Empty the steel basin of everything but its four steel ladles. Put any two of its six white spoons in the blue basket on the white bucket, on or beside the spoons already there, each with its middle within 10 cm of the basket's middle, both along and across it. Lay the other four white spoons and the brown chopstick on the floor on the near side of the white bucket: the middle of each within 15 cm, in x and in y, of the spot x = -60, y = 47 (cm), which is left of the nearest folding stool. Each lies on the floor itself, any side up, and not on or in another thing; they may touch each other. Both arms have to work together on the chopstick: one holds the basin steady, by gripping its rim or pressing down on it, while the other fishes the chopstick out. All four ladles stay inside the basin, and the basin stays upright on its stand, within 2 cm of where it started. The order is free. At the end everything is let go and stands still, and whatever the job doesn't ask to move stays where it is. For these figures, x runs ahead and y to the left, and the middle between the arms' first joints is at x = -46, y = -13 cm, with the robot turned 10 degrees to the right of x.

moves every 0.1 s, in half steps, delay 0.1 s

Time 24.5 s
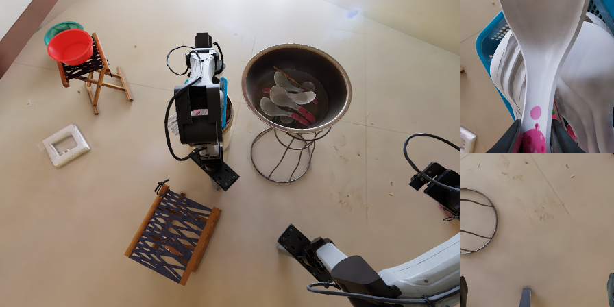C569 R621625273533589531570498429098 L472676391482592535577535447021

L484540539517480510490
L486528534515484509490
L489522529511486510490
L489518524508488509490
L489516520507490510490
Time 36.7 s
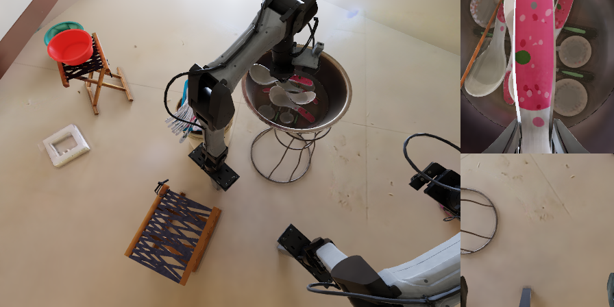C569 R621625273533589531570498429098 L539637373527596510488514402024

L387504601494456502490
L382512595493456503490
L374522581491456504490
L369528570490456502490
L363534555490456502490
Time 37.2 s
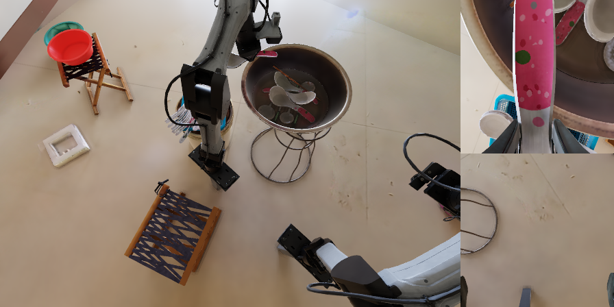C569 R621625273533589531570498429098 L511636392522596519524514404024

L359540548489456500490
L356548536489456500490
L356556529489456500490
L353560518490456498490
L352560509492456497490
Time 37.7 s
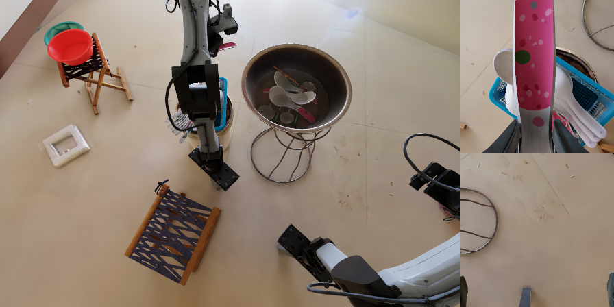C569 R621625273533589531570498429098 L479640398514596524556512418024

L352560496492454497490
L353558487492454497490
L356558475492456497490
L357558466494456496490
L361560451493454494490
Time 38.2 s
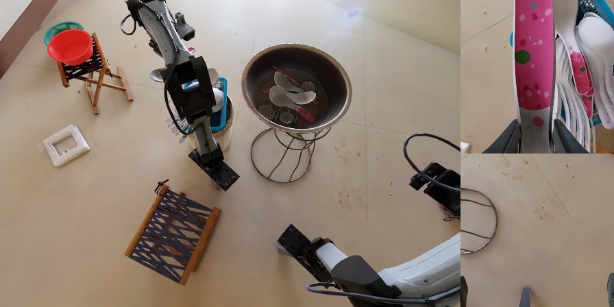C569 R621625273533589531570498429098 L447647392506596526582510443024

L364560441493454494490
L371562429493454494490
L375564421495454493490
L386578416495454493490
L392590416497452493490
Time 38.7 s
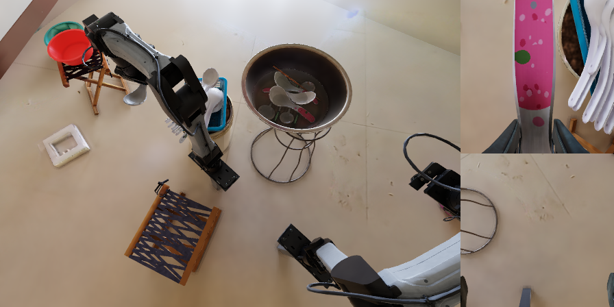C569 R621625273533589531570498429098 L420654376497597525597509476024

L402612420497452493490
L407624425497450493490
L411634430498450494490
L412638433498448496490
L414644432499446498490
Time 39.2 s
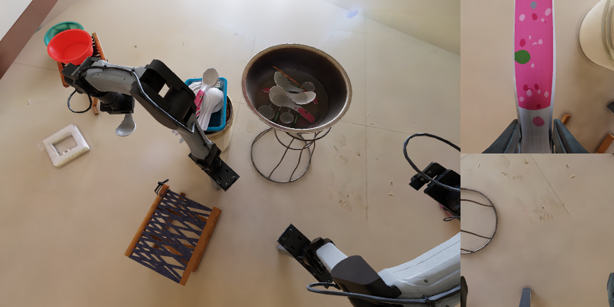C569 R621625273533589531570498429098 L404673359495597522600504505024

L417648433499444498490
L421652434498444501490
L426656434498444501490
L431660436496442502490
L434664439496440502490
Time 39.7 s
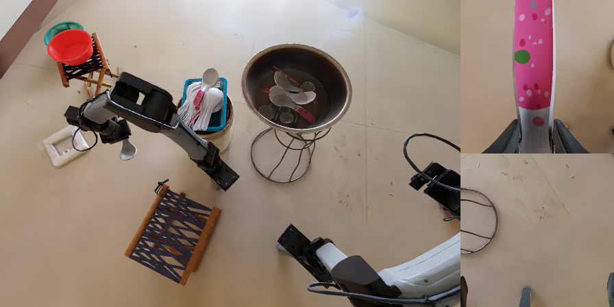C569 R621625273533589531570498429098 L389702344490597520591501542024

L444670446496440500490
L453674453496438500490
L467678464496438500490
L475678472496436502490
L481676482497438503490
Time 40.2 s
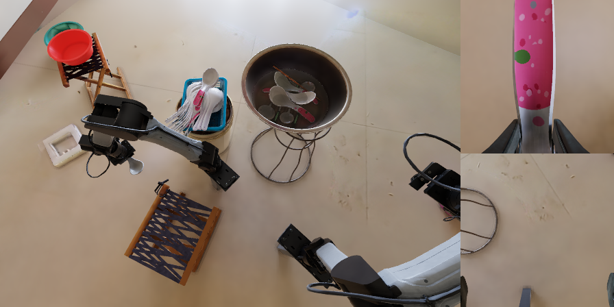C569 R621625273533589531570498429098 L383735336487598514571499571024

L481674486498440505490
L481670491496446506490
L483668492496452506490
L491646493496462506490
L499628494495470504490
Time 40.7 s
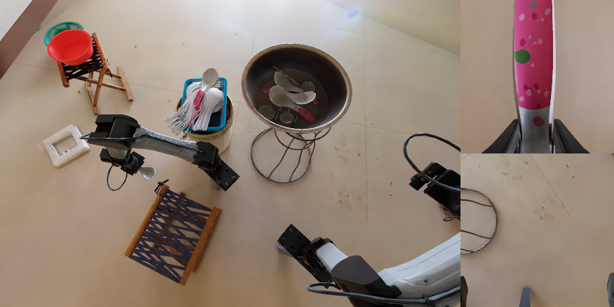C569 R621625273533589531570498429098 L380768335483598510547499588024

L507598495494480502490
L507580497494486502490
L512562497494492501490
L518554497493494499490
L524548496494496496490
